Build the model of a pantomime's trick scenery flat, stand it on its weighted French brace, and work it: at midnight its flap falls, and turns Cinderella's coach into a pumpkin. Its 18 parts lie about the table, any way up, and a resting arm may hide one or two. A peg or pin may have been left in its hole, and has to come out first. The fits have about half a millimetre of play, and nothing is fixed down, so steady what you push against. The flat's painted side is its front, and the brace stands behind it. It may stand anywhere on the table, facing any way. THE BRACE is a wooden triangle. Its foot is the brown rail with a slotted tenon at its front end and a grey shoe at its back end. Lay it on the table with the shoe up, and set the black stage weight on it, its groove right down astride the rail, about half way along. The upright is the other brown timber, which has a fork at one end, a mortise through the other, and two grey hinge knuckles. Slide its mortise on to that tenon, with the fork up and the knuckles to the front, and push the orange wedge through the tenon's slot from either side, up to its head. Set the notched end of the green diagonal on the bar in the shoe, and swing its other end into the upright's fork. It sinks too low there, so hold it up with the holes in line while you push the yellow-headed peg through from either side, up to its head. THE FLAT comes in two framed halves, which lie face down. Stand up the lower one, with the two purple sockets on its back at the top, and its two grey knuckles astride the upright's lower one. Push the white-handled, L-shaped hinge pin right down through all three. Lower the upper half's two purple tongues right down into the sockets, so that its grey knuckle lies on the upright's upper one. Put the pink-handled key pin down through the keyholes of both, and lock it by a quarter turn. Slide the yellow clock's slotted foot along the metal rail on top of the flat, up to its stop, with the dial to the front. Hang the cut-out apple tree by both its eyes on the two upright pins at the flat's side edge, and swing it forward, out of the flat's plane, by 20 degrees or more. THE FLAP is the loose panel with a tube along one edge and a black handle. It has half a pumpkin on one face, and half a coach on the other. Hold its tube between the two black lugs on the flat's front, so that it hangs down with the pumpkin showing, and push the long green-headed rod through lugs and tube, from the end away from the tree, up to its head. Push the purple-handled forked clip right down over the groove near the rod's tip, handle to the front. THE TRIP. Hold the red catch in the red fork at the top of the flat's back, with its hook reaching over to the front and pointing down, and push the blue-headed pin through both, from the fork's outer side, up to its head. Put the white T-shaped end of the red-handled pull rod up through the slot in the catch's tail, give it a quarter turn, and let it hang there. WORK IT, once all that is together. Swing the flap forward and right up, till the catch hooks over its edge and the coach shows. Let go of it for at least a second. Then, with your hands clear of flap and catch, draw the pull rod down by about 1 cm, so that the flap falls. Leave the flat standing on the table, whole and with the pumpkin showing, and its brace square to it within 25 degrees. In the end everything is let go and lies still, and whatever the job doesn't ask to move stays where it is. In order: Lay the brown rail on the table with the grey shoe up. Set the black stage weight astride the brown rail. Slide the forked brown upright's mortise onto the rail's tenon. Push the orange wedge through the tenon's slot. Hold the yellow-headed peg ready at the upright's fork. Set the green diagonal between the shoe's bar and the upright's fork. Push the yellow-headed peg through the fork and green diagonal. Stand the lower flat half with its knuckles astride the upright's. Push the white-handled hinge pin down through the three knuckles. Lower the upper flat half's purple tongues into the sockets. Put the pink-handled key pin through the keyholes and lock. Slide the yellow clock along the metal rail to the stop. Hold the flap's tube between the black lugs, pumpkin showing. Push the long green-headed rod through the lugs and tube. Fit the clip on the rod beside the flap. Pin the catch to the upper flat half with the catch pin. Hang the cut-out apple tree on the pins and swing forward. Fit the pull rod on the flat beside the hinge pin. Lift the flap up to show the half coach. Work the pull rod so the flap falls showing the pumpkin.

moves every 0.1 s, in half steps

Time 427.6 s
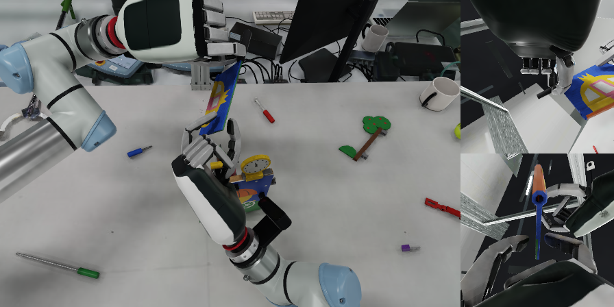C558 R499597332533447578412453505023 L507585359592536517540419458013

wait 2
R502498500500498500491
R502496502500498502491
R501494504500500500490
R499494506500500500494
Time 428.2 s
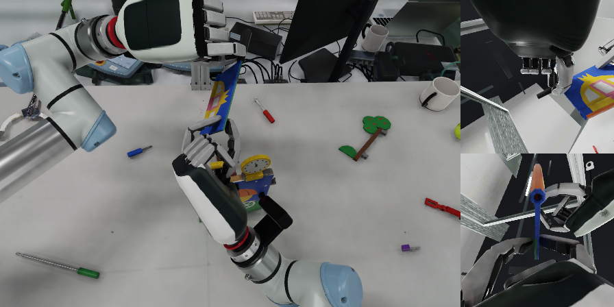C558 R499597333532447578412453505006 L507585359592536517540418458013

R499496506500500500496
R499496504
hold
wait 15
L500502498500500500514
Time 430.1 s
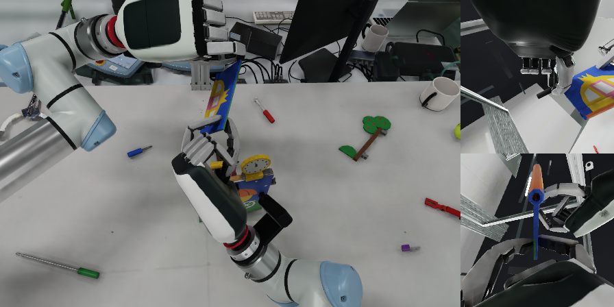C558 R499596333532447578412453504004 L507585360592536517540418458013

L500502498500500500507
hold
hold
hold
hold
